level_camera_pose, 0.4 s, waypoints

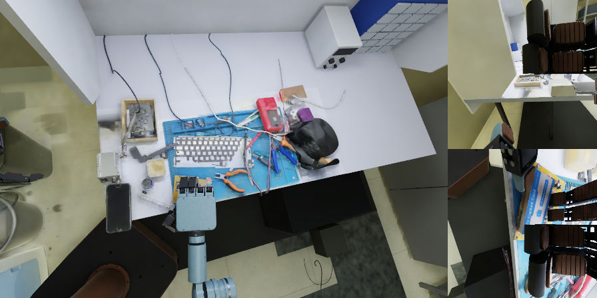R 39 726 22, 6 100 7, -36 8 -93, 39, tips -72 -72 109, -80 -123 116, -56 -132 113, -14 -82 62, 5 -92 53. L -399 618 160, 56 38 73, 80 -2 -60, 147, tips -81 47 121, -118 210 87, -92 222 82, -12 82 61, 8 92 53. Camera 750, 21 95 24, 98 -22 0
R510682255506600507464508407039t500500500i500500500m500500500r500500500l500500500 L400655290556538573580498440147t500500500i500500500m500500500r500500500l500500500

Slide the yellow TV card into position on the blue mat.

R513682252506600508481509402030t499500500i500499500m500499500 L400655290556538573580499440147
